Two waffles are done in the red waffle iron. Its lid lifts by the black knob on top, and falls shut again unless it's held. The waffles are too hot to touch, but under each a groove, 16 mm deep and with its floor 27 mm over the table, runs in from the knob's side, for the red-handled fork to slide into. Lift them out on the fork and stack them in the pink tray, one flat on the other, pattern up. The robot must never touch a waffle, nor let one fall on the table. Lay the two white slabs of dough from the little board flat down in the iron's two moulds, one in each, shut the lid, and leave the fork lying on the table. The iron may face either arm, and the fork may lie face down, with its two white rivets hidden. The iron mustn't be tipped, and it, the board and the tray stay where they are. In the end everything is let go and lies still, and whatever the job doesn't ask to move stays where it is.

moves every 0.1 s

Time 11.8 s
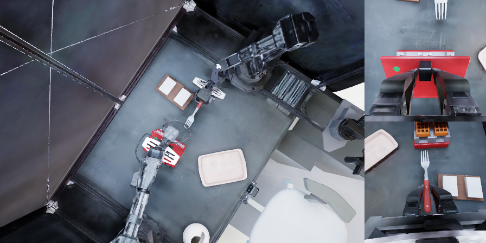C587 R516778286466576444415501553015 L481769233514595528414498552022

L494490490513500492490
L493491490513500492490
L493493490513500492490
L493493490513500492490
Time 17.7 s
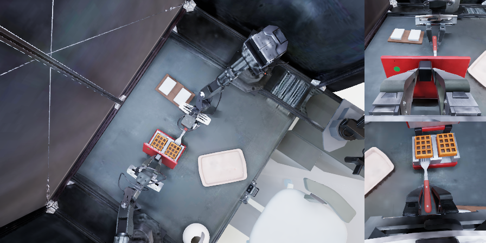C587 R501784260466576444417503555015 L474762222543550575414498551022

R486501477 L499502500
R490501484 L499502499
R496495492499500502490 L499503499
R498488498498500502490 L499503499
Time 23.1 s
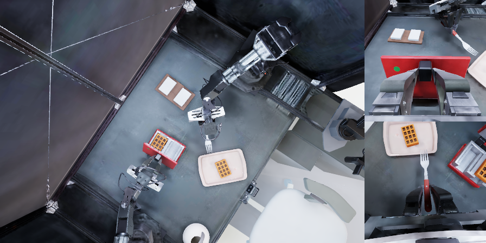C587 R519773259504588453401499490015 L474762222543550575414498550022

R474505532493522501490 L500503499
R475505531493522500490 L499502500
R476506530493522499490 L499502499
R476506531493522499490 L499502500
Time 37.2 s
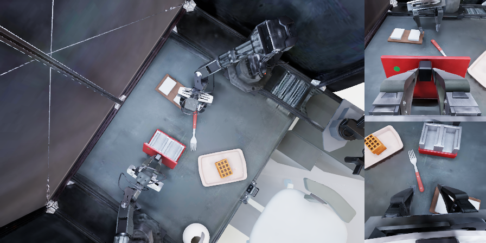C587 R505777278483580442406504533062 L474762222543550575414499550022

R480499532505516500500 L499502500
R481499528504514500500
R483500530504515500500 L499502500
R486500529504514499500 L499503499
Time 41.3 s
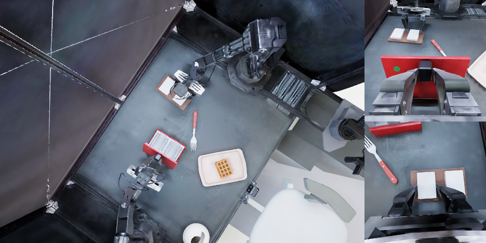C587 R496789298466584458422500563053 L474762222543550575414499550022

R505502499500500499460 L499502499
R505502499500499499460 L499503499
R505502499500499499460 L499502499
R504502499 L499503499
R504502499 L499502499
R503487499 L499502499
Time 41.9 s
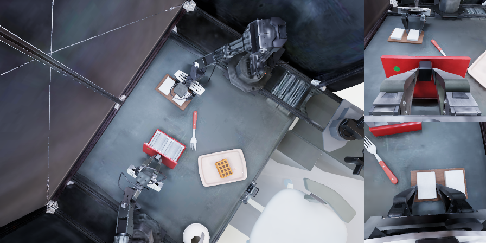C587 R496789298467585459422500563053 L474762222543550575414499550022

R503472499 L499503499
R500459494 L499502499
R494452490 L499502499
R490461476502497503490 L499503499
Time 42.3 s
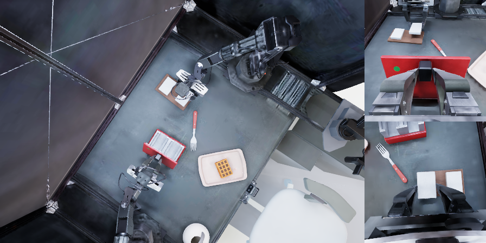C587 R499778295470586459422504563053 L474762222543550575414499550022

R488474466502496503490 L499502499
R489482464502496503490 L499503499
R488486463501497502490 L499503499
R486489461501499502490 L499503499
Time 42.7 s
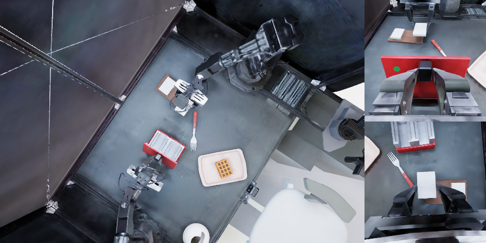C587 R498774284473587459420503560053 L474762222543550575414499550022

R486490459501498502490 L499502499
R487491457501498502490 L499503499
R486490457501498502490 L499503499
R486490458501498503490 L499502499
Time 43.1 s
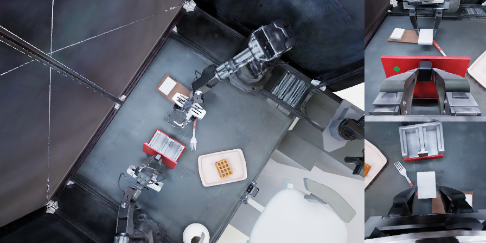C587 R497774271476589461419503558053 L474762222543550575414499550022

R486489457501497503490 L499502499
R486488455500497502490 L499503499
R487488455500498502490 L499503499
R485491456 L499502499
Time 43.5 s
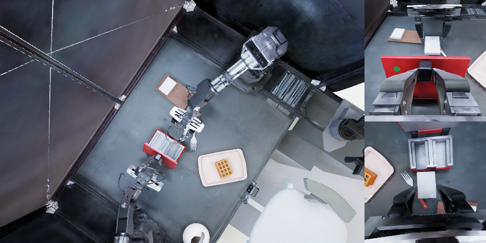C587 R495773255479591464417503555053 L474762222543550575414499550022

R483492456499498503490 L499502499
R483493459499498503490 L499503499
R485492470498499503490 L499503499
R484494476498500503490 L499503499
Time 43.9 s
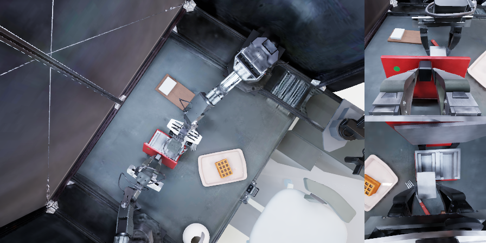C587 R493775243480591465415502553053 L474762222543550575414499550022

R481495479497501503490 L499503499
R481495480497501503490 L499502499
R484495481497501503490 L499502499
R485492483497501504490 L499502499
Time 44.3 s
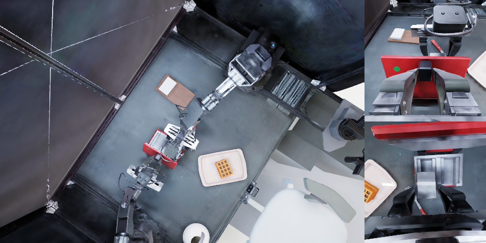C587 R490778239481592465415502553053 L474762222543550575414499550022

R486491485497501504490 L499502499
R486490486497501504490 L499503499
R487491485496500503490 L499503499
R488492486496500503490 L499503499
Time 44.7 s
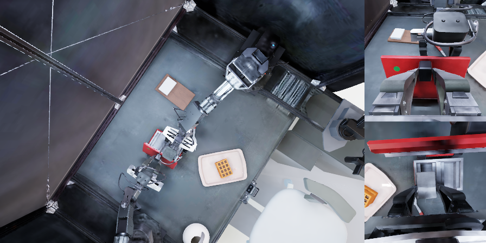C587 R488779236480592465416502554053 L474762222543550575414499550022

R489492487497500503490 L499503499
R491491490497500503490 L499503499
R492490492498500503490 L499503499
R493490493497501503490 L499503499
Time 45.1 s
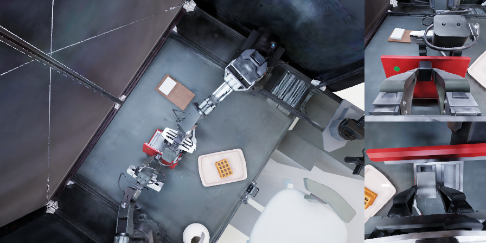C587 R487779235480591465415502553053 L474762222543550575414499550022

R493490493497501503490
R493489493497501503490 L499502499
R494490494497501502490 L499503499
R493490495498500502490 L499503499
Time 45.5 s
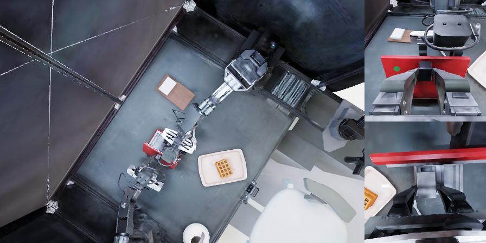C587 R486779234479591464415502553053 L474762222543550575414499550022

R495492496 L499503499
R496495498 L499502499
R498497499 L499503499
R499498500 L499503499
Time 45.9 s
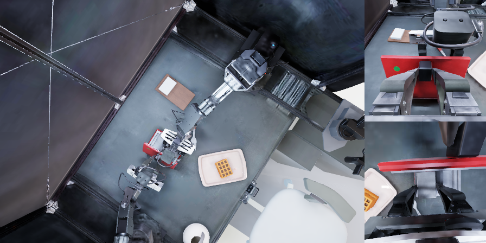C587 R485777233478590463415501553053 L474762222543550575414499550022

L499503499
L499503499
L499503499
L499503499
R499501500 L499502499
R498503499 L499502499
R497505498501500500490 L499503499
R498507497502500499490 L499502499
R497506496 L499503499
R498505494 L499503499
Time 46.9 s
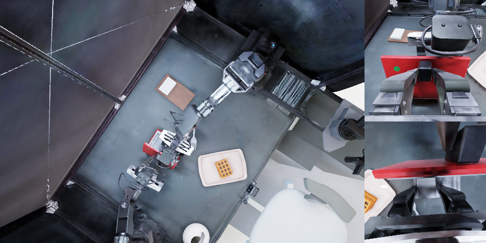C587 R484778233478591464415501553053 L474762222543550575414499550022

R499504495 L499502499
R501503497 L499503499
R502504498500499499514 L499503499
R502504499500499500510
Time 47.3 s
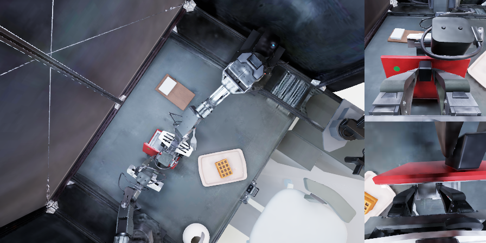C587 R483778231479591464415501553057 L474762222543550575414499550022

R501503500500500500509 L499502499
R502504500
R502503501 L499503499
R502503500 L499503499
R502503500 L499503499
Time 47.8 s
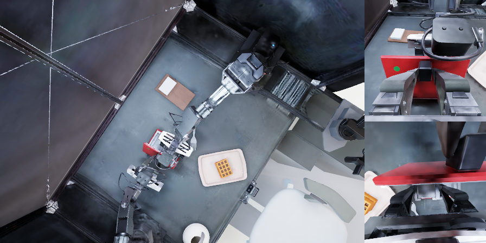C587 R483778231478591464415501553062 L474762222543550575414499550022

R501502500 L499502499
L499502499
R503491504 L499503499
R505479507 L499503499
R511473518 L499503499
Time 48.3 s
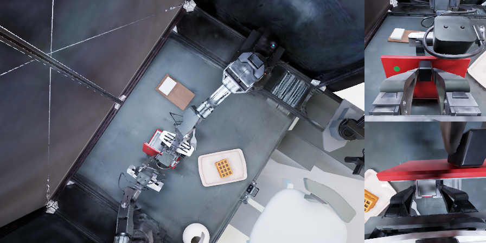C587 R485777233480591465415502553062 L474762222543550575414499550022

R514470526 L499503499
R515473531 L499502499
R511480537 L499503499
R508485542 L499503499
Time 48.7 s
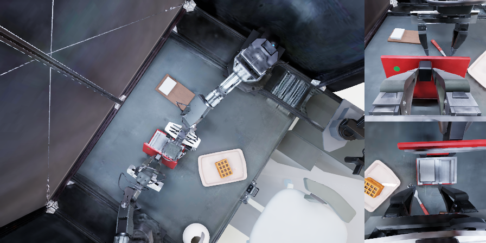C587 R491770240480591464415501552062 L474762222543550575414499550022

R506490545499502501500 L499503499
R503493531 L499503499
R497497529498503501500 L499502499
R493501534498502502500 L499502499
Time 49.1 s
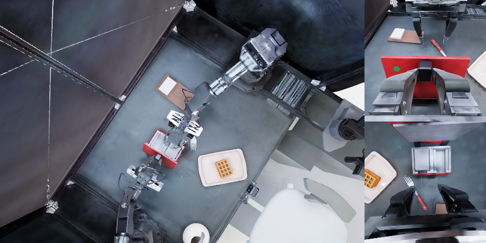C587 R493769253479591463415501553062 L474762222543550575414499550022

R489502542498503502500 L499502499
R490501532498504501500 L499502499
R491501530498504501500 L499503499
R492503533498503501500 L499503499
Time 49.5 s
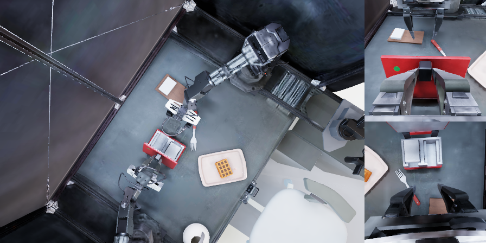C587 R490770265476590462416501554062 L474762222543550575414499550022

R490504541498503501500
R490503532498504501500 L499502499
R492503531498504500500
R493504533498502501500 L499503499
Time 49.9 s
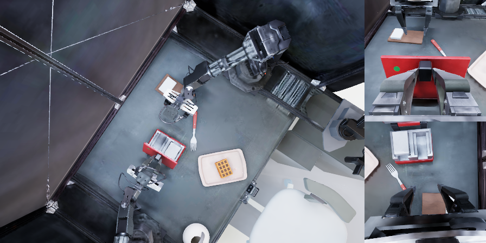C587 R488771274474589462417500556062 L474762222543550575414499550022

R491505540498503501500 L499502499
R492504532498504500500 L499502499
R493504530498504500500 L499502499
R494504533498502500500 L499503499
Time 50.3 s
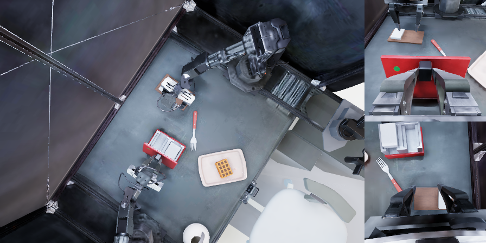C587 R484773287471587461418499558062 L474762222543550575414499550022

R492506540497503500500 L499503499
R494505531497504499500 L499503499
R495507530498504499500 L499502499
R495509531498502499500
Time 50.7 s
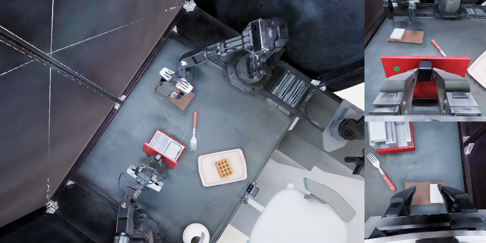C587 R482774298469586460420499560062 L474762222543550575414499550022

R494510536498503499500 L499503499
R495508531497503499500 L499502499
R497512520498503499500 L499503499
R499517512 L499503499
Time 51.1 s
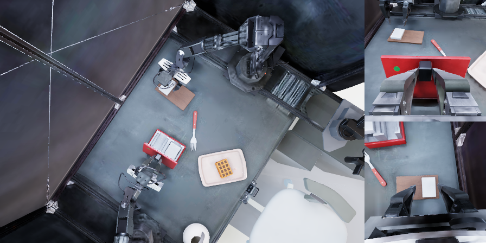C587 R480776307467585459421499562062 L474762222543550575414499550022

R500519508 L499503499
R500517509 L499502499
R500514508 L499503499
R501512507 L499502499
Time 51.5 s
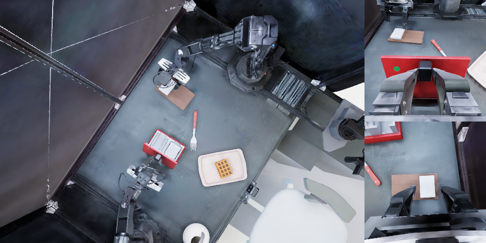C587 R479780309467585459421499561062 L474762222543550575414499550022

R502512506 L499503499
R502512506 L499503499
R502512506 L499503499
R501509506 L499502499
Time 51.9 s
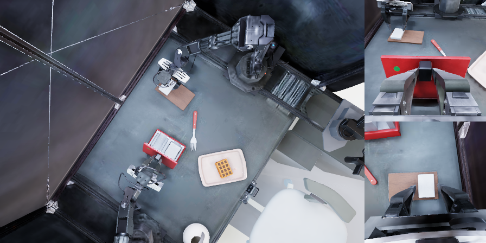C587 R479784311467585459421499562062 L474762222543550575414499550022

R502506504 L499502499
R502505503 L499503499
R502504503 L499503499
R502504503 L499502499
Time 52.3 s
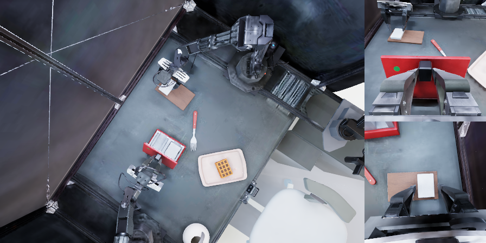C587 R479784311467585459421499562062 L474762222543550575414499550022

R502503503 L499502499
R503503502 L499503499
R503502500
L499503499
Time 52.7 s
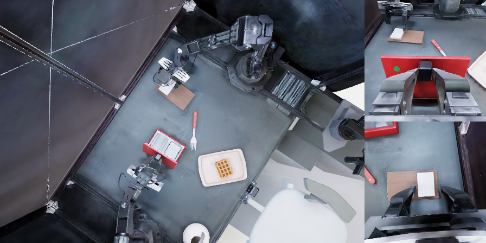C587 R479785312468585459422500562062 L474762222543550575414499550022

L499503499
L499502499
L499502499
L499503499
L499503499
L499503499
R500505500499500500500 L499502499
R500509500 L499503499
R499511500 L499502499
R499512501 L499502499
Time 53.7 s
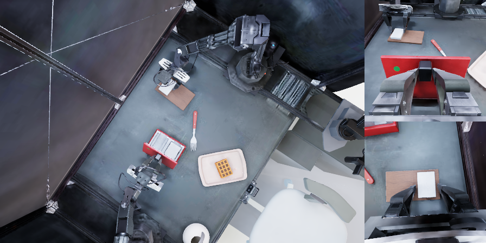C587 R479788311468585458421501562062 L474762222543550575414499550022

R499508501 L500503499
R500504500 L499503499
R500501500500501501460 L499502499
R500500501500501500460 L499502499
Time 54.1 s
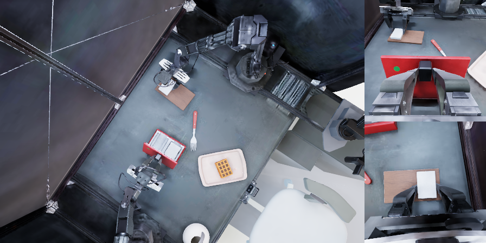C587 R479789311467585458422501562054 L474762222543550575413499550022

R500500500500500500460 L499503499
R500500500500500500460 L499503499
R500500501501500500460 L499502499
L499502499
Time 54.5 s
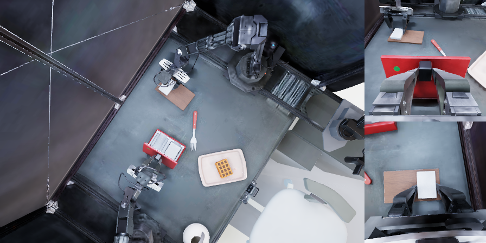C587 R479789311467585458422501563054 L474762222543550575413499550022

L499503499
R500478499 L499502499
R500457499 L499503499
R497448483 L499502499
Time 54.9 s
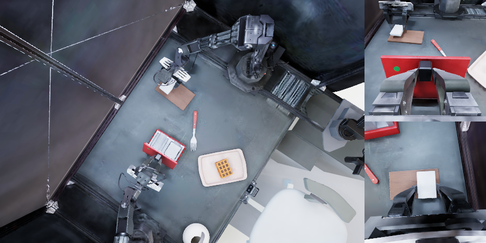C587 R480785312469586459423503564054 L474762222543550575413499550022

R494451469501497502490 L499502499
R494468457502495502490 L499502499
R495481453502494502490 L499503499
R494488457501496502490 L499503499
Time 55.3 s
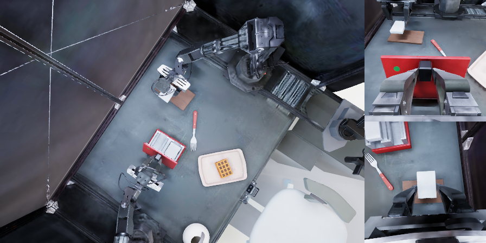C587 R480774300471587459421503562054 L474762222543550575413499550022

R493489458501497501490 L499502499
R493491457501497501490 L499503499
R493493457501497501490 L499502499
R494493456501497501490 L499502499
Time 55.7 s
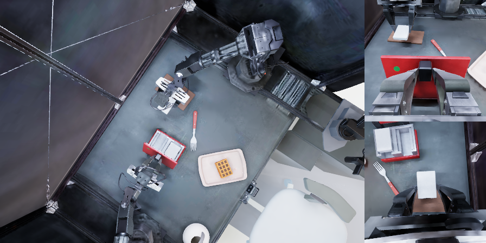C587 R479773285473588460420502559054 L474762222543550575413499550022

R493493455502496501490 L499502499
R493493457501496501490 L499503499
R493493456501497501490 L499503499
R494493455501497501490 L499502499
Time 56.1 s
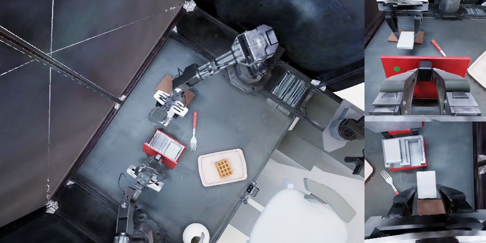C587 R478772271476589462418502557054 L474762222543550575413499550022

R494492456501497501490 L499502499
R493495455501496501490 L499502499
R490497456500497501490 L499502499
R489498459 L499502499
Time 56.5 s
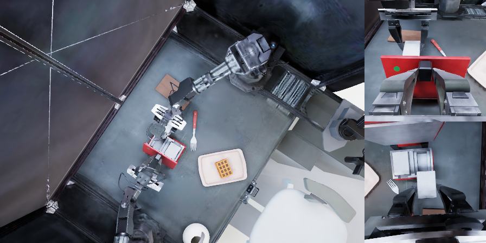C587 R476773257478590463417502555054 L474762222543550575413499550022

R491496471
R490498477 L499503499
R488500480 L499502499
R488501480 L499502499
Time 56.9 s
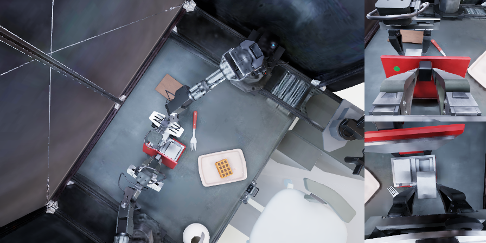C587 R473775251479591463416502555054 L474762222543550575413499550022

R490499481 L499502499
R491497483 L499503499
R492495485499499503490 L499503499
R492495485 L499502499
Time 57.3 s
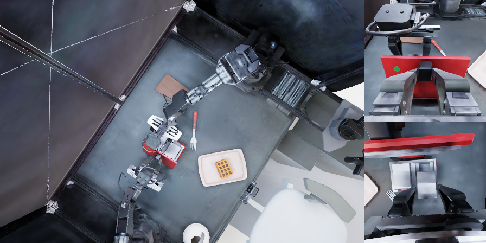C587 R472777248479591464416502555054 L474762222543550575413499550022

R493495485 L499502499
R493495486 L499503499
R493493486498499502490 L499502499
R494492489 L499502499
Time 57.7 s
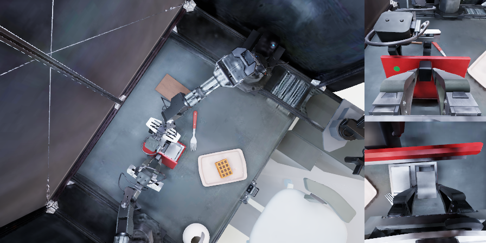C587 R470779246479591464416502554054 L474762222543550575413499550022

R496491491 L499503499
R497491492498499502490 L499503499
R497491492498499502490 L499503499
R497490493498500503490 L499502499
R497490492498500503490 L499502499
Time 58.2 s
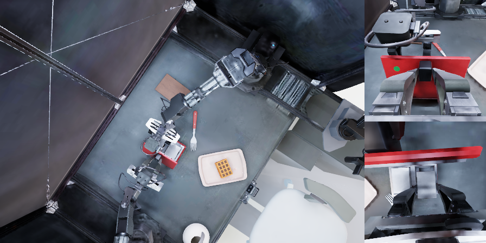C587 R470779245479591464416502554054 L474762222543550575413499550022

R498492493
R498493495 L499503499
R498494498 L499502499
R499495500 L499502499
